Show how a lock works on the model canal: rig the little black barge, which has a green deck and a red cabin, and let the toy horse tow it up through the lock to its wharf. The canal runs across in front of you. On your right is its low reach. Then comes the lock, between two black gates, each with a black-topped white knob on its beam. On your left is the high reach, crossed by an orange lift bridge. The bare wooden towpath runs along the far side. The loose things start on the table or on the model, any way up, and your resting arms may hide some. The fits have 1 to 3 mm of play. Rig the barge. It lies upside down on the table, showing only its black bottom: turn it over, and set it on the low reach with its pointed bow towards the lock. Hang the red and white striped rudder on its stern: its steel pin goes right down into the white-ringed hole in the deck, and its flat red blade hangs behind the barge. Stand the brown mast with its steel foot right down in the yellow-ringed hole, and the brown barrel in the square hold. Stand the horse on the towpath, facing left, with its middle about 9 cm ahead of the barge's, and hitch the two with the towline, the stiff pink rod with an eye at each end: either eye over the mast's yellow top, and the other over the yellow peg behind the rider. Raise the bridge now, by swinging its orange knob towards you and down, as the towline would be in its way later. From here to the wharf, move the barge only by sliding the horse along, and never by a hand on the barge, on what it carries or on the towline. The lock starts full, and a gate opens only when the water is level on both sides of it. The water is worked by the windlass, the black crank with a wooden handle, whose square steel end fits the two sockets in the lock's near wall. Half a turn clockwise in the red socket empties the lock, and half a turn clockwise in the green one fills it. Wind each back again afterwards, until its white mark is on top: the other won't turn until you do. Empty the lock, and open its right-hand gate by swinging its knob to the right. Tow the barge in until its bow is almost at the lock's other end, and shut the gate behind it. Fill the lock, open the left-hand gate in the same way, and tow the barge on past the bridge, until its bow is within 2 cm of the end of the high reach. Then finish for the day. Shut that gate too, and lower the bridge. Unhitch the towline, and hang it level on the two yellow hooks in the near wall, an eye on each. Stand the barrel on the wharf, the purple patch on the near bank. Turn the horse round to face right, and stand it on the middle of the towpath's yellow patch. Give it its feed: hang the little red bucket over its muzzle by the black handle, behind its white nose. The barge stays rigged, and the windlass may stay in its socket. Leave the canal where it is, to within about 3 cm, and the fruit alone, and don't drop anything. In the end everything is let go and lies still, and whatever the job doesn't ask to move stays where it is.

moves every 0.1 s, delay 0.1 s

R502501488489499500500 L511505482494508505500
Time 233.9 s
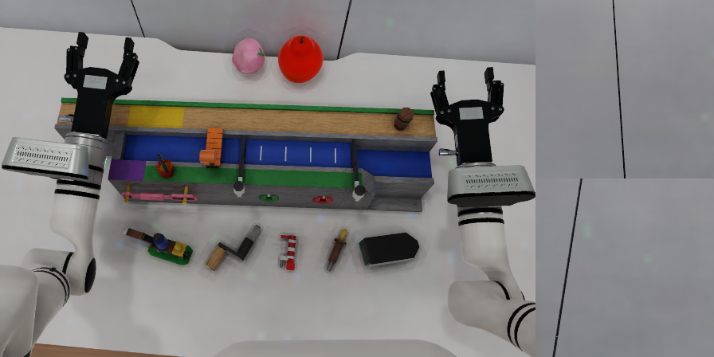C568 R573647353503487599598483495062e584612242 L440637363513477597599503487062e429608256

R504503476479499499500 L522510463488516510500
R506498466473498502500e579469455 L518509449484520512500e404454476
R502495461470496502500e569463458 L512508445484520514500e422451474
R497493459470494503491e558456472 L512509450486519514500
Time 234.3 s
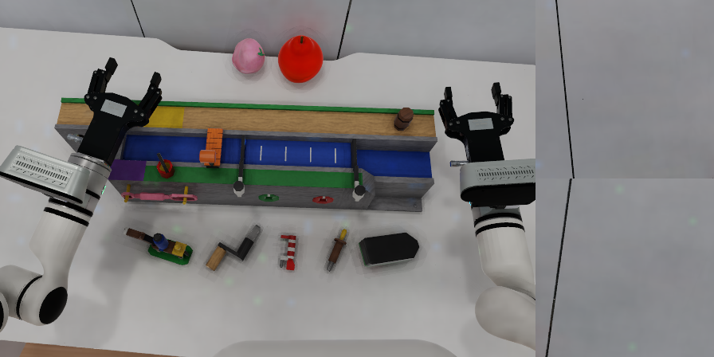C568 R577651344505518598598479499062e602604234 L453641346540498592591511461062e406596252

R495492460471494503491e548448493 L515512455486518513500
R498492466475496502490 L518510456487519512500
R503493472477497500494 L519510457488519512500e479462496
R504494473477497498492 L521508459489520512500e484465497
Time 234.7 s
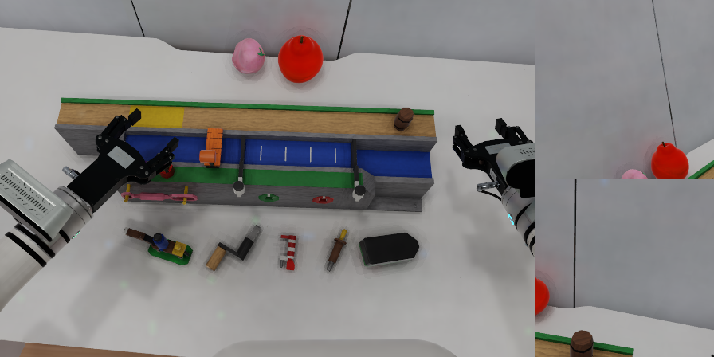C568 R576652328498557582598486512050e617583234 L462646326562524575574515434062e393579251

R506494473477497498495 L520512455488521511500
R506494474478497498492 L519512456488521511500
R507494475478497498494 L523507459490521510500
R506494476478497499500 L525507460491521510500e504475518
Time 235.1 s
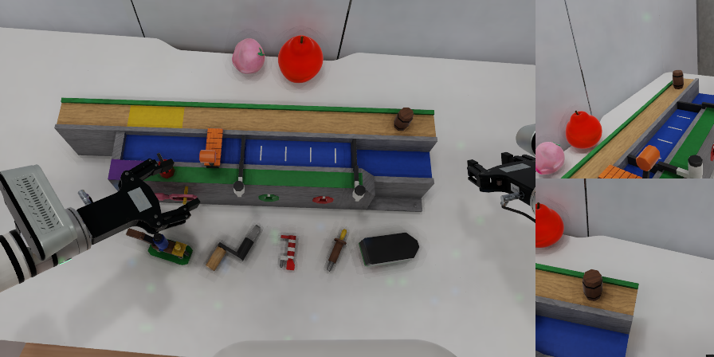C568 R577653313496584555598492520040e619558244 L471652306576545547549509413062e390567255

R508493479478497499500 L525508461491522509500e506482516
R509494480478498499500 L530511467492518509500
R508494482479499499500 L535514475494515509500
R505496491488501499500 L546516483495511508500
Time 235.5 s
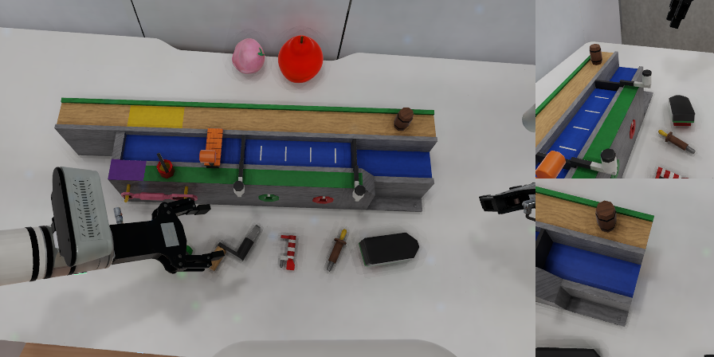C568 R579652302494597522596499527040e615542250 L483657291577560520525500403062e395563263

R503498501e503508499 L551520491497507508500
Re506510496 L558520494497504507500
R500502498 L559523497498502508500
L559523496497501507496
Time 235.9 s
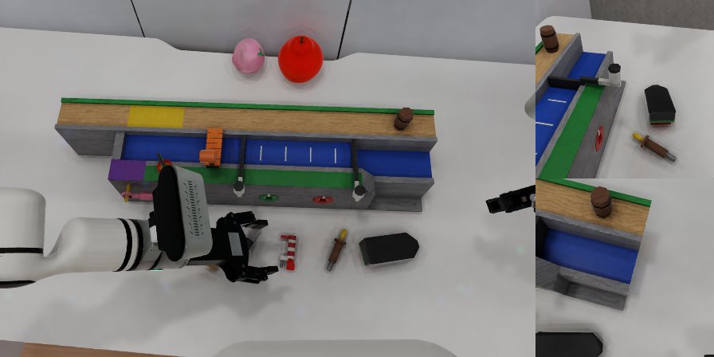C568 R580652302495598520597499525040e614542251 L504666291570570515519501402062e406573272

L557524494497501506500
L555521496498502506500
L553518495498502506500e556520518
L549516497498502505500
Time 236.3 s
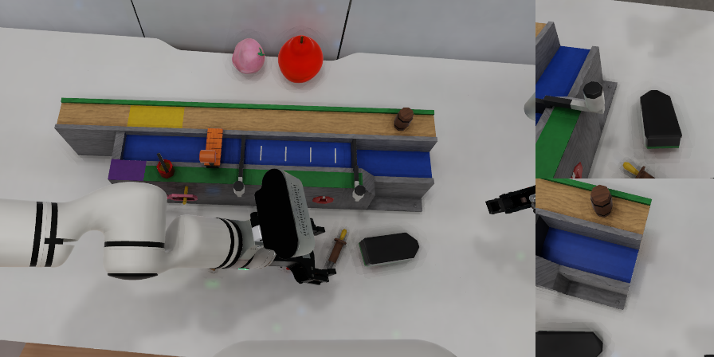C568 R579652302495598520597500526040e614543251 L524676291562578512520500402059e424585278

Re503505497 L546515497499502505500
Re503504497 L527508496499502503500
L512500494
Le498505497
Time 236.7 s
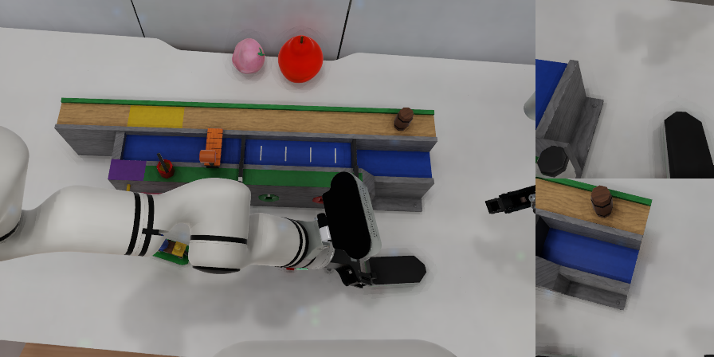C568 R580652301495598519597500525040e615543251 L536679290559580510517499402059e439588281

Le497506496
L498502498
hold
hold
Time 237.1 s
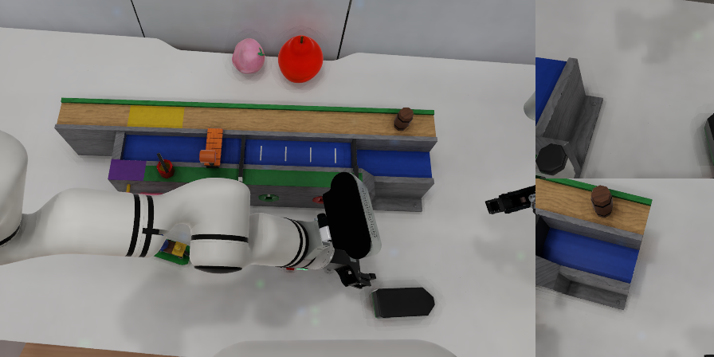C568 R580652302495598520597500525040e615543251 L536680290559580510518499402059e438589281

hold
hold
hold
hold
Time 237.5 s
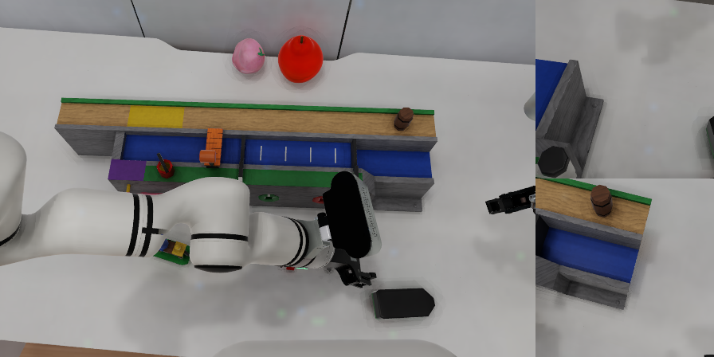C568 R580652302495598520597500525040e615544251 L536679290559580510517499402059e437588281

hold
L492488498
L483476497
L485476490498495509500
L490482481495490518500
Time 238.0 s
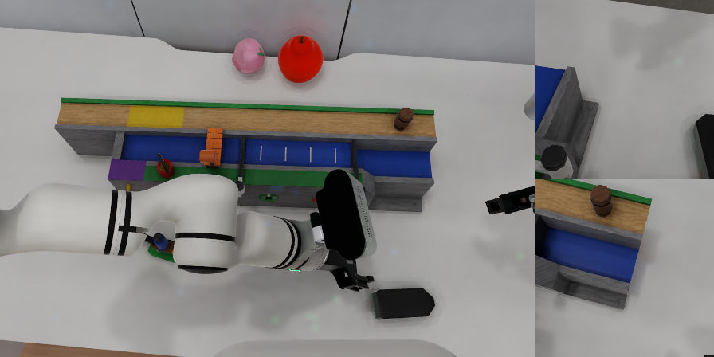C568 R580652302495598520597500525040e615544251 L530673288554584510523497403059e438585282

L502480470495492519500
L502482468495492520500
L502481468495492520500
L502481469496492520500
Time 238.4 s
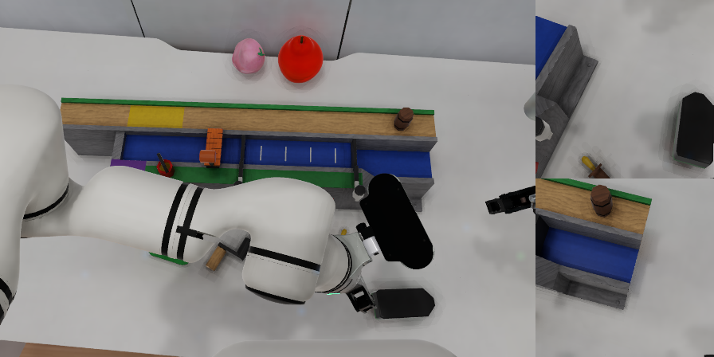C568 R580652302495598520597500525040e615544251 L530665276526596508539497408059e455580285

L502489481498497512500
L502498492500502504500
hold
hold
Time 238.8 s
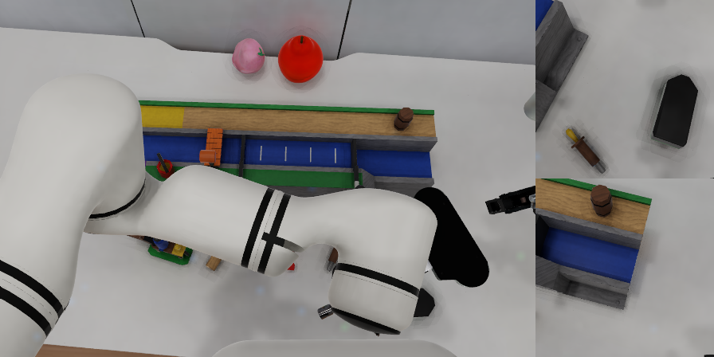C568 R580652302495598520597500525040e615544251 L530662271516599507542500409059e465577284

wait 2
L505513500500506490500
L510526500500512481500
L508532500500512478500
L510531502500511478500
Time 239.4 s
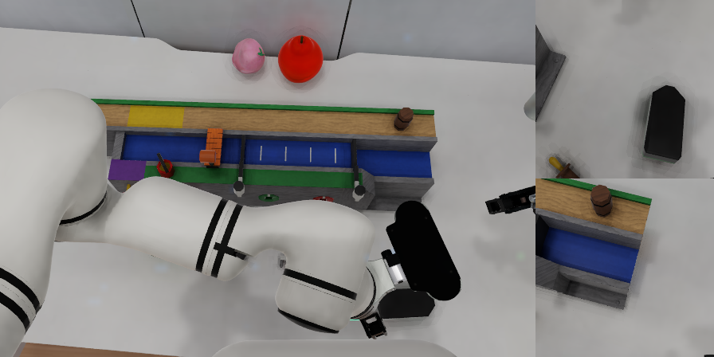C568 R580652302495598520597500525040e615544251 L534671271537593504525494403059e453584283

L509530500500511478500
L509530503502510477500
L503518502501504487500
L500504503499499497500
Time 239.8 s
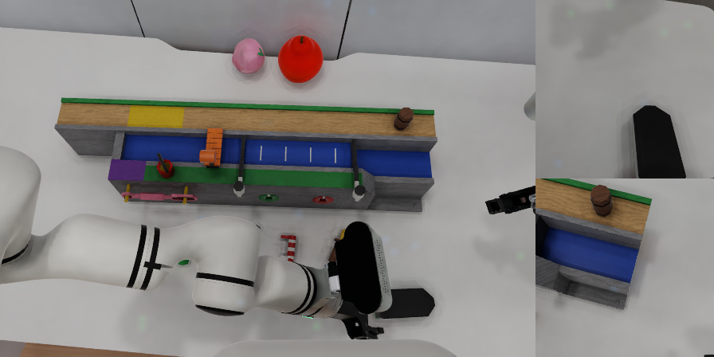C568 R580652302495598520597500525040e615544251 L536683271560580498508492401059e439593278

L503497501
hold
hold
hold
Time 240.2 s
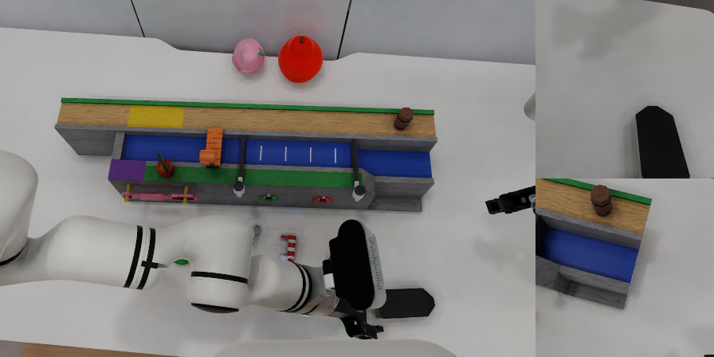C568 R580652302495598520597500525040e615544251 L537682271561579498508491401059e439594277

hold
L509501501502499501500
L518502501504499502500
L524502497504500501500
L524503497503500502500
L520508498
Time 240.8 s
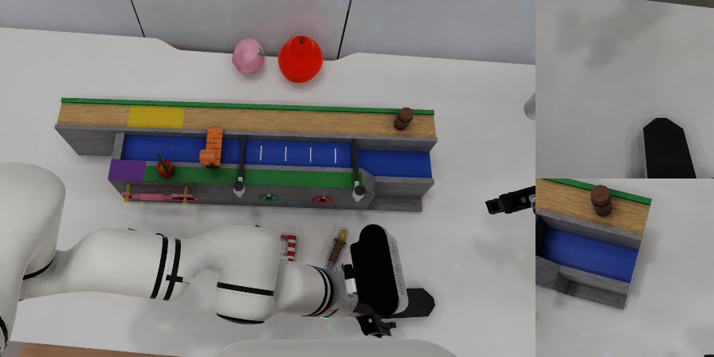C568 R580652302495598520597500525040e615544251 L544683272558581504511497401059e445597275

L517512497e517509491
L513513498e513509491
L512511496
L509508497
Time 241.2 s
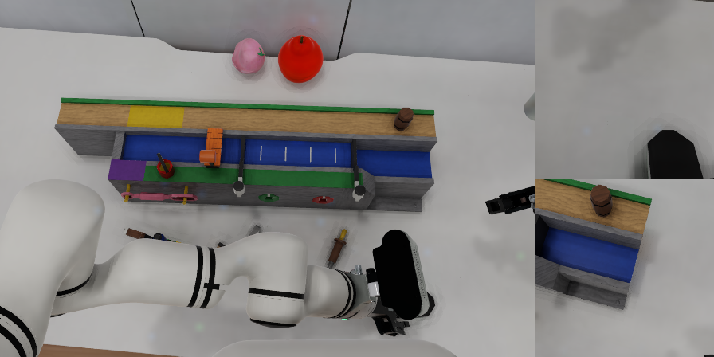C568 R580652302495598520597500525040e615544251 L550689273558581504510498401059e452600273

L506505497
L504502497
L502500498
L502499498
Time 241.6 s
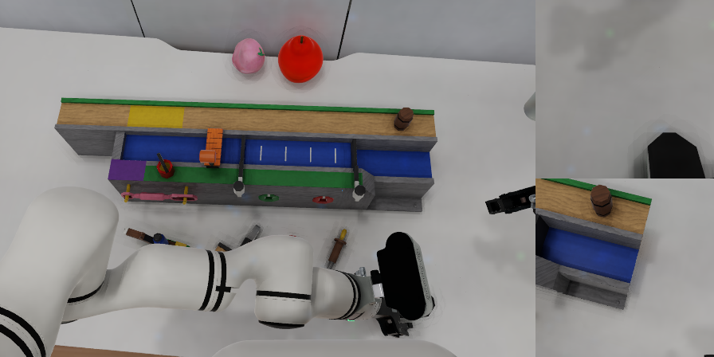C568 R580652302495598520597500525040e615544251 L551690272558581504510497401059e453600272

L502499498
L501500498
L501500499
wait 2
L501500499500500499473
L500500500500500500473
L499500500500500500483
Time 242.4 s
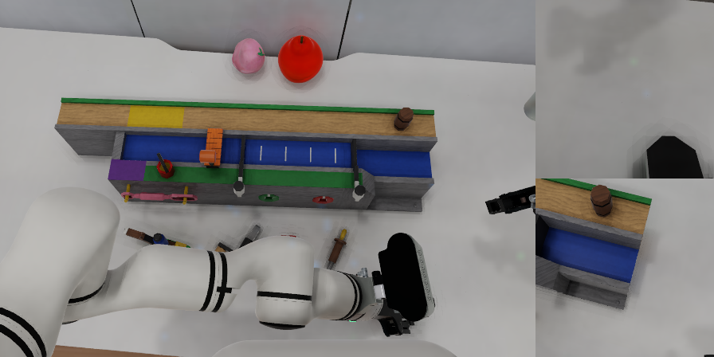C568 R580652302495598520597500525040e615544251 L552690272559581504510497401044e454600272

L499500500500500500488
L499500500500500500488
L499500500500500500488
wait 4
L500488500
L500475500
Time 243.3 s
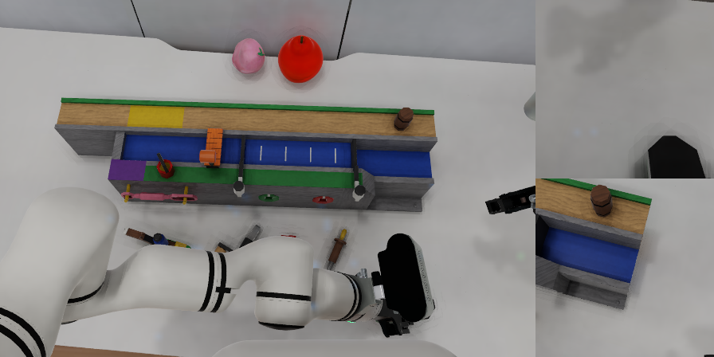C568 R580652302495598520597500525040e615544251 L551688271558581503510497401044e451600272

L498459504493490494490
L492451507486480489490
R497498500506497508500 L483454511482475487490
R493496500513494516500 L480459512479474486490
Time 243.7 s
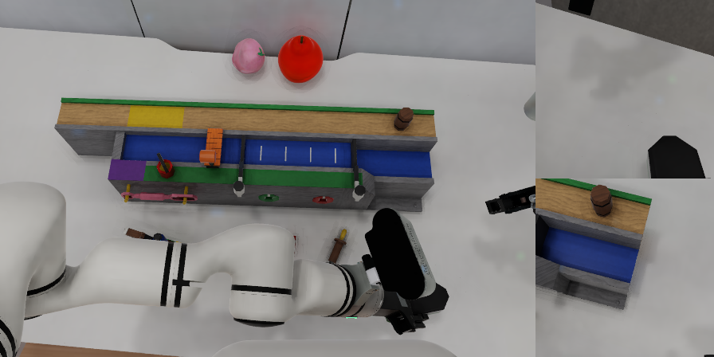C568 R577651302489597523596504529040e617544246 L550668273568573504531476408044e439600271

R494496491514495518500 L477468513477475485490e451504479
R490497484514496518500 L475474513475475484490
R484499477514497518500 L473482515473476484490
R480501471513497518500 L474488515472478483490
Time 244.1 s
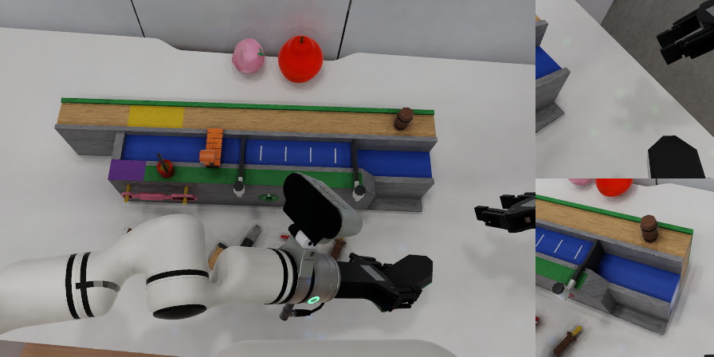C568 R572650297462583541588519543040e623550225 L541656277582557506548437439044e422599266

R473504464513497518493 L473496516471480484490
R468506461513498520493 L473499520471480484490
R461508459512498521494 L474499532471480483490e508462538
R460509464513499521500 L481492529474484479490e501498502
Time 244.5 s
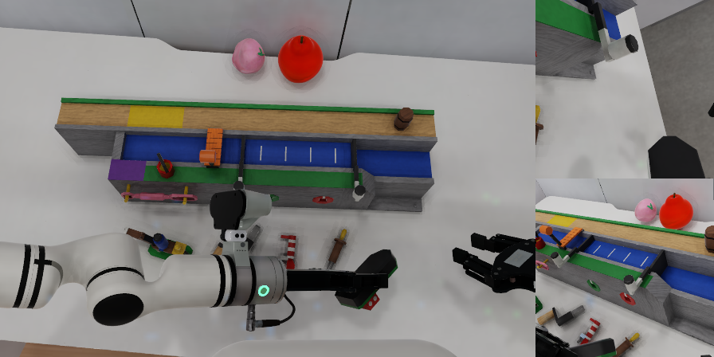C568 R558651282440561552577528557032e618573197 L531658283590543511544411486044e415590270

R457511469513499521500e435568449 L484499509468488478490
R457513474513499520500e435560470 L484509500465490479490e504532476
R457514480514499519500 L492505497480495487490e503525480
R459515484513499518500 L501500495497499496490
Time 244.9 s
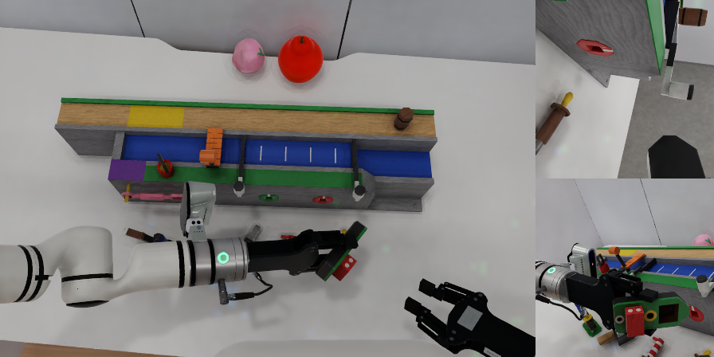C568 R541656270425530558566532568031e598597181 L524660287596525511521406528044e416594268

R476510492506500511500 L504495498
R491503500500500504500 L502499499
R500499502 L502499500
L502498500
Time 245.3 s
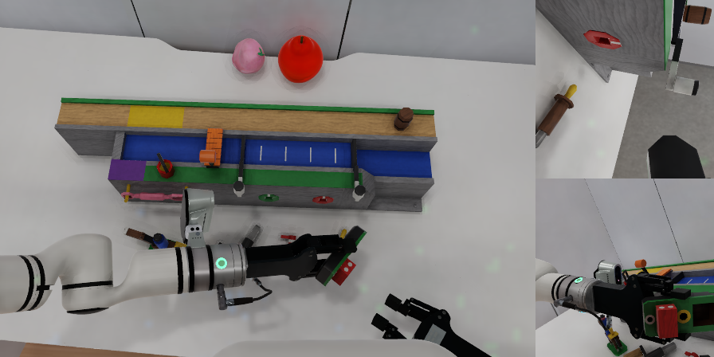C568 R534659268422520559562534570031e589605183 L525659286596524512520406528044e416596266

hold
hold
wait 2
R495496507501500500500
R489493514502499500500
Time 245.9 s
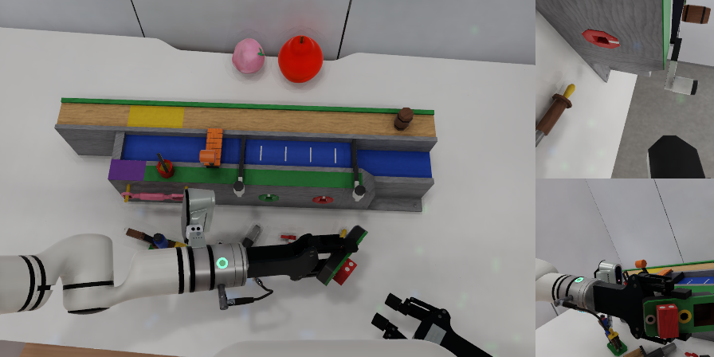C568 R534659269422521559563534570031e589605184 L526658286597523512520406528044e416596266

R485490517503499501500
R484489517503499501500
R483495515
R482500513
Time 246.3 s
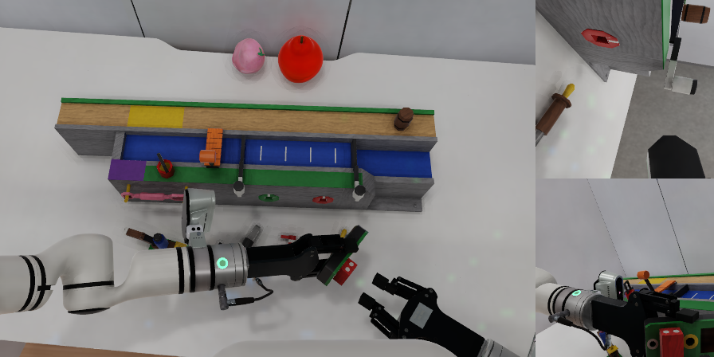C568 R528656276421518559562532572031e589607186 L526658286597523512519406528045e416596266

R484503510
R486501509
R489501507
R492501505
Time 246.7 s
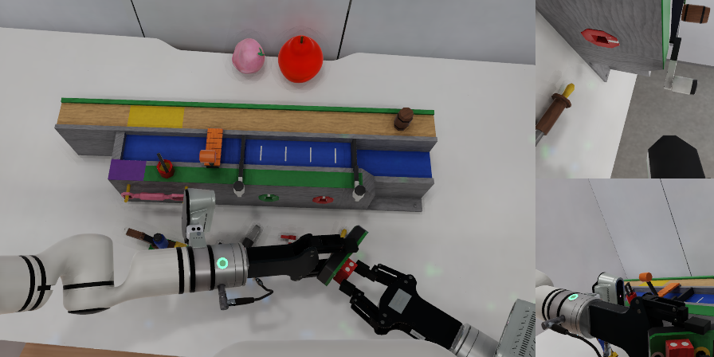C568 R523657280421518559562531572031e587609188 L526658286597523512519406528045e416596266

R496500502500500500478
R498500500500500500478
R499500500500500501487e495502499
R499500500500500501489
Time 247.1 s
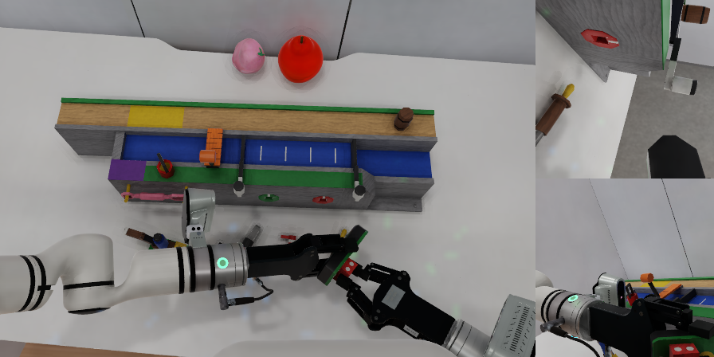C568 R522657280421518559561531573021e586610189 L526658286597523512519406528045e416596266

R499500500499500500489
R499500500499500500489
hold
hold
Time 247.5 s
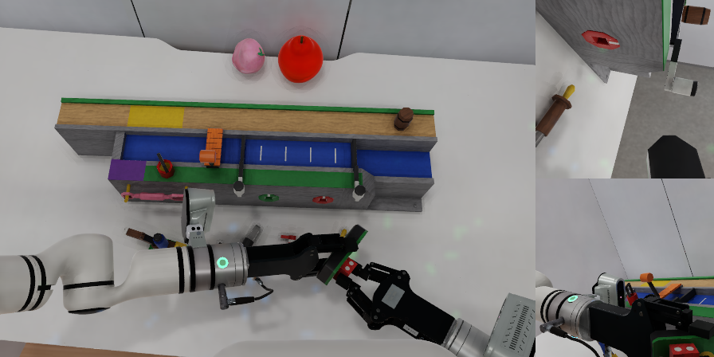C568 R522657280421518559561532572021e586610189 L526658286596524512519406528044e416596266

hold
hold
L500500500500501500514
L500500500500501500509
L500500501500500500505
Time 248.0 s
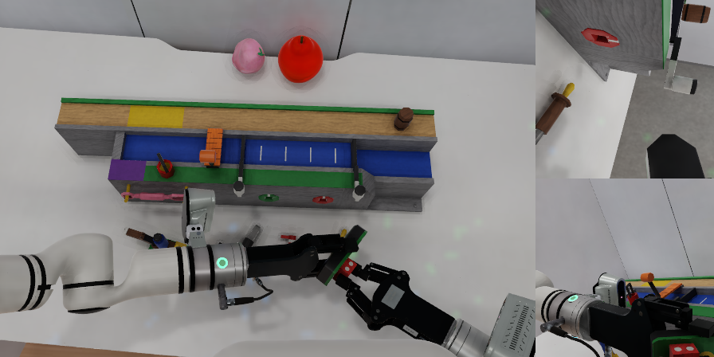C568 R522657280421518559561532572021e586610189 L526658286597523511519406528053e416596266

L499502501
L499502501
L499502501
hold
hold
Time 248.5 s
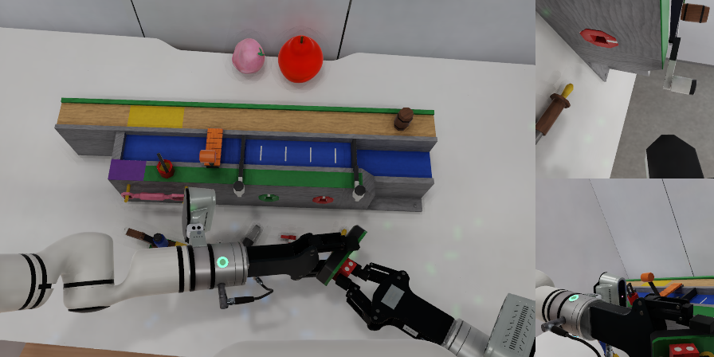C568 R522657280421518559561532572021e586610189 L526658286597523511519406528053e416595266

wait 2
L487497498
L476494497
L468494498
L468494498e477491486
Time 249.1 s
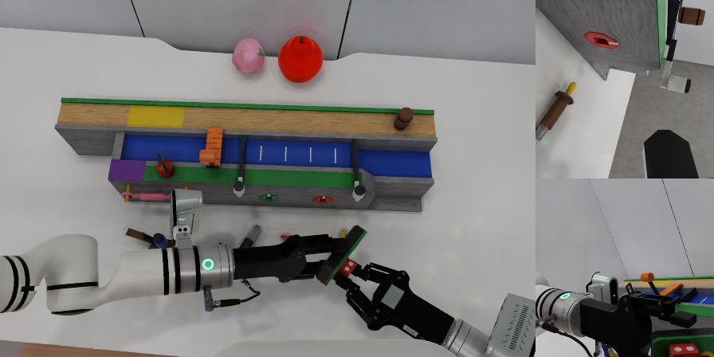C568 R522657280421518559561532572021e587610189 L518656285597523511519406528053e411591265

R518500508508498486490 L461497506506500509500e469476489
R536501516515495471490 L453501512511501519500
R543499521517492466490 L446500520513502523500
R539498520517490466490 L443499523514503524500
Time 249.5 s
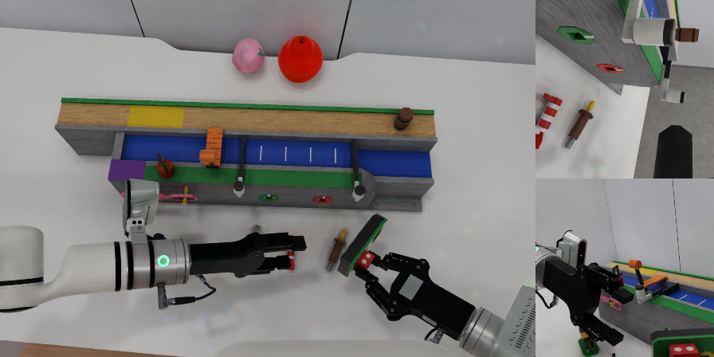C568 R533658285426534558561500579021e593606190 L502656288591540513538409517053e400578263

R535498520517487466490e528486515 L443498524514504525495e481446497
R532499520515486467490e527487519 L443497523514505525495e487447497
R528497522514484468490 L442499522514507526494
R525497522513482467490 L443497523512508525500
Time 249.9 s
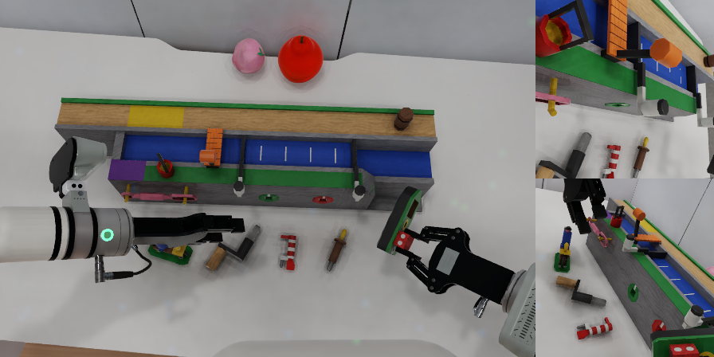C568 R547659293437557554535459584021e606600198 L479656296572567516568427499048e395557263

R522497523513480468490 L446493525511509525495
R518497523511478469490 L447493525511510525500
R515498523509477469490 L447493525511513525495
R512497523508475470490 L446495523509513525500
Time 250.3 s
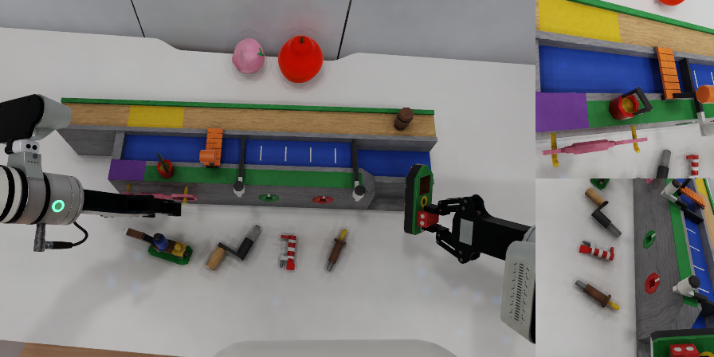C568 R556659302453575547485441580021e615592215 L456655304547586518588456482042e398541265

R508497523506474471490 L447495522507514525500
R507498525505473471490 L448495521506515525500
R503498526503472473490 L452495521504514523500
R501497526501472474490 L455495519503512522500
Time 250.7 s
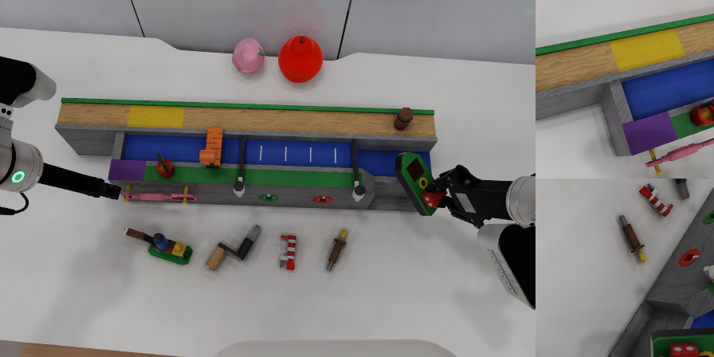C568 R558659310471589535434454560021e615584239 L434654312518597519592490463041e400534265

R497497527500472475490 L476497512502507512500
R493497526498471476490 L496498504501504503500
R489498524496473479490
R488498523496475481490 Le492509495
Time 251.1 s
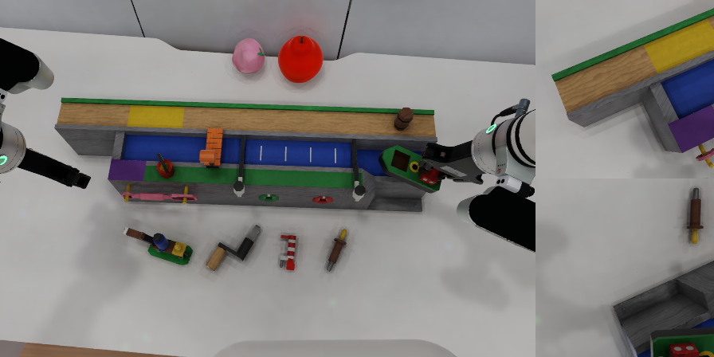C568 R557659320491597524405485526021e603576262 L428653315509598520591500458041e401534266

R490503518496482487490 Le490511494
R491507514497488491490 L494504495
R497513509498494495490 L497502498
R497516506 L502498503
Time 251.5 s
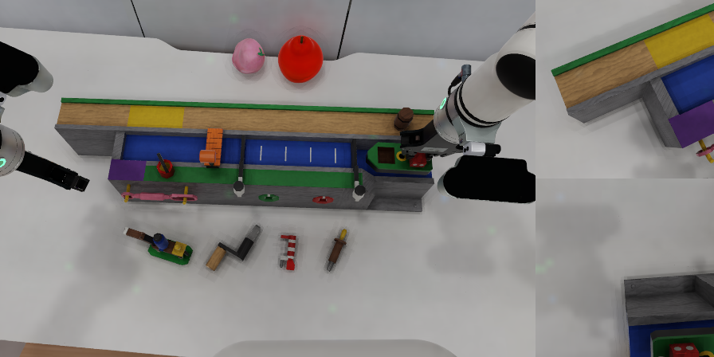C568 R554662325500598518400499506021e591574272 L428654314509598519591500458041e399536265

R501511503 L501498503e493510495
R500503501 Le493509495
L495504495
hold
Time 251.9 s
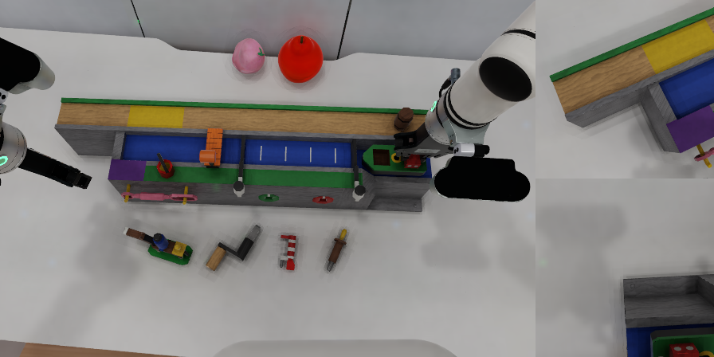C568 R554664326501598518400500506021e588575273 L428654314509598519591500458041e398537264

L502498504
L501499502
hold
hold
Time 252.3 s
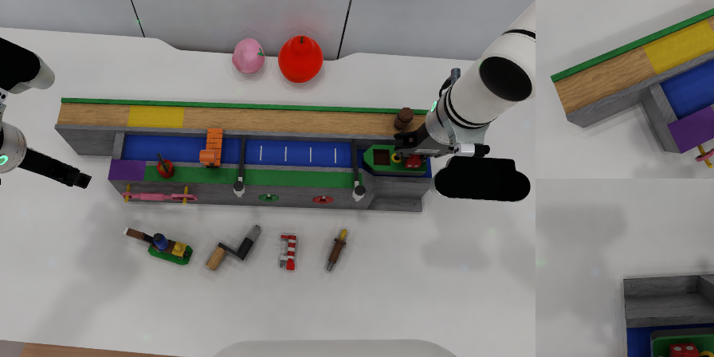C568 R554664326501598518400500506021e588575273 L428653315509598520591500458041e398538264

hold
hold
R500502503
R500504505501500500490
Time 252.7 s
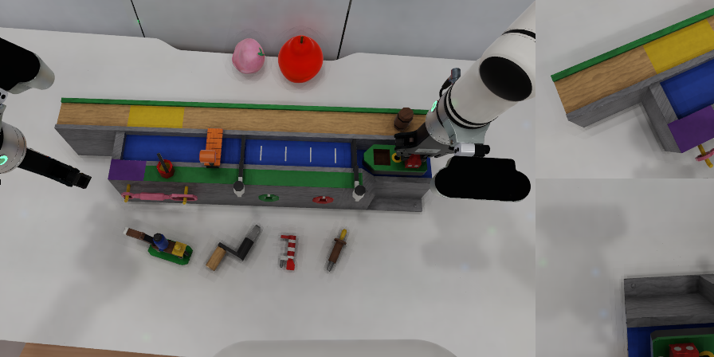C568 R554665327501598518400500506021e588575273 L428653315509598520591500458041e398538264

R499504504
R499505501
R499507500
R499507500
